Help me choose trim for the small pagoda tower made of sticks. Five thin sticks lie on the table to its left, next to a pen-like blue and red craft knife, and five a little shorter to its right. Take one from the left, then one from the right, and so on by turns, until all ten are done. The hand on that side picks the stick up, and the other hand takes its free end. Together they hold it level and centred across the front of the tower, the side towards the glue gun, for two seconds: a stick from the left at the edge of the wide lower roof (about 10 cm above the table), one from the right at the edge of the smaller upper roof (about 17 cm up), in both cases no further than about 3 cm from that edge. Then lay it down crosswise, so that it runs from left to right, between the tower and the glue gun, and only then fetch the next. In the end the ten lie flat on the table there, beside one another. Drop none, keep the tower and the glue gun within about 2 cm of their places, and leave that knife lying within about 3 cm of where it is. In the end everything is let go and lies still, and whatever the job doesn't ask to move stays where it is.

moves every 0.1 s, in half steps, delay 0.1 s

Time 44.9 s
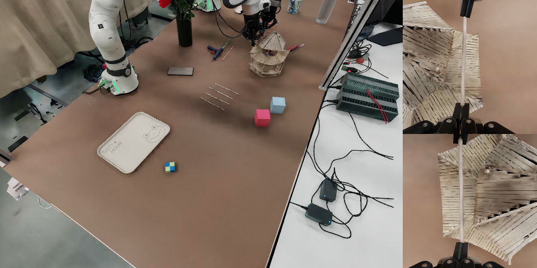C555 R570673519523597499586480453003e446566501 L586676550478589460412499547010e576574684

R503494506
R504492513
R505492514
R504494513
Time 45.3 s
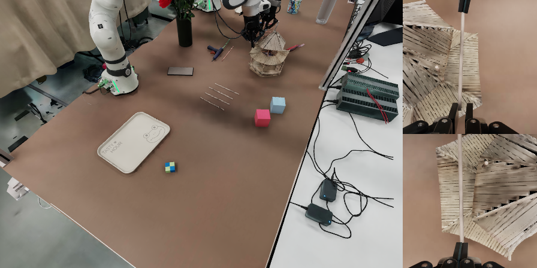C555 R570673518522597499586480453003e445566501 L586675550478589460412500548013e576574684

R502496511
R504500507
R504500502
R504502499 L505498517
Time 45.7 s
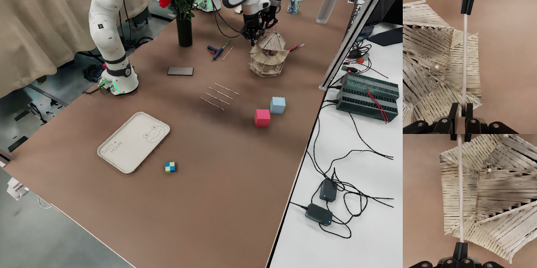C555 R569672519523597500586480454003e445565501 L586675550478589460412500547013e576574685

R504502499 L511496539
R504502499 L510498574503482503500
R504502499 L506498602506466503500
R487506506 L497500610511448503500
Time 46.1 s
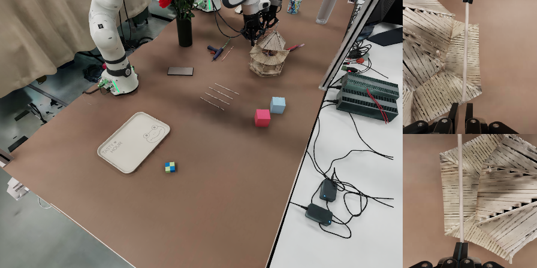C555 R569672519523597500586480454003e445565501 L588677557479589460409497542013e575571689

R470512514 L489502610515436502500
R432532529503502503497 L481502601517428501500
R397548541505502506497 L481502592518424500500
R372564546509502513497 L485504588518422500500
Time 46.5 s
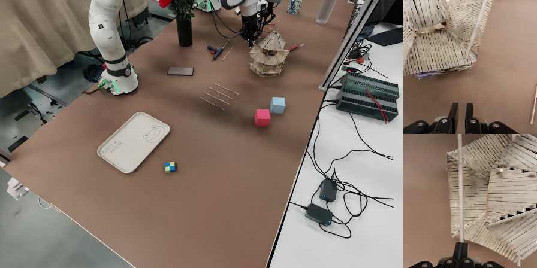C555 R566676522522598500586481453003e444565502 L587678570485591461402491516013e568562693

R357572548510502518497 L491504583518422500500
R360582545513502521497 L490504576517422498500
R365588544516502521497 L488504570517422498500
R382598539515502516497 L485506567516422499500
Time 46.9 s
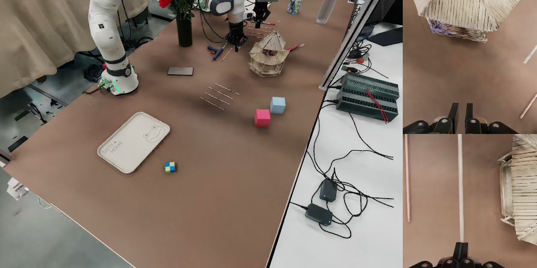C555 R547688529512599503588491453003e441562502 L585681582497595469403489477013e555554693

R396604531512502513497 L482506564513424499500
R427594520510500508497 L482510564514424501500
R453586513507500505497 L481514566514426501500
R477568507 L478520568517426501500
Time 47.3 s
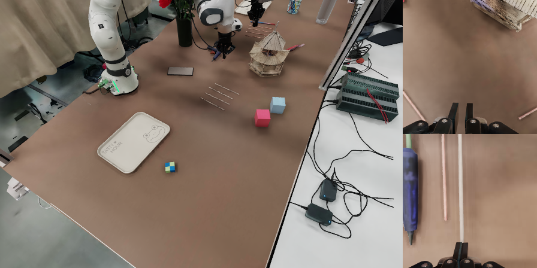C555 R532703534505600507588499452003e442563503 L583684592505598478420491440013e544550692

R491552505 L475524574518426502500
R498538504 L472532579518426502500
R501528504 L469540585517426504500
R501520504 L466550585513446502500
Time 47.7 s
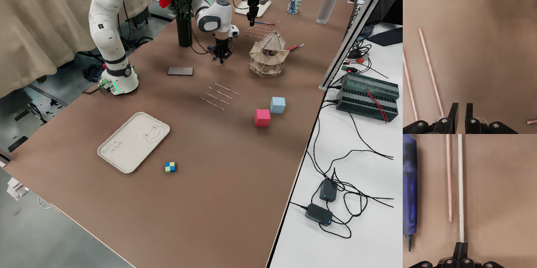C555 R529711534505600507587500452003e444566504 L580688603509599491449496414013e540548692

R504516504 L466556582508464500500
R504512504 L470552562504482499500
R504512504 L477546540500492497500
R504510504 L482536516
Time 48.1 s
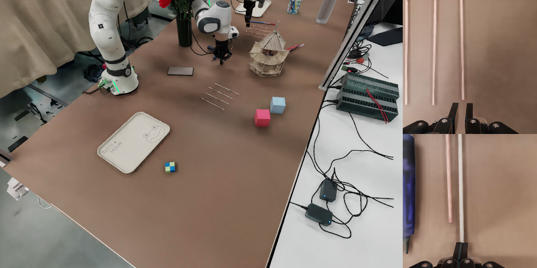C555 R529712534505600507587499452003e445567504 L577697616509600500467502406013e539548692

R504508504 L484530501
R504508504 L483524491494500500500
R504506504 L484518485493502501500
R504506504 L484514482493502501500
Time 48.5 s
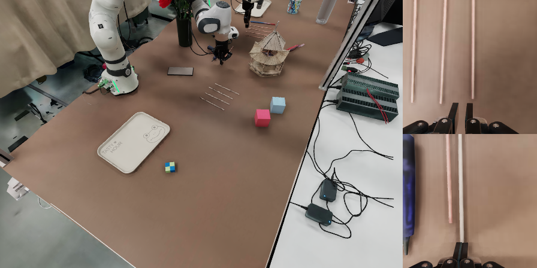C555 R529713535505600508587500452003e445567504 L576699618510599500468503405013e540548692

R503504503 L485512484494502503500
R503502503 L485512484
L485512484
L487512485
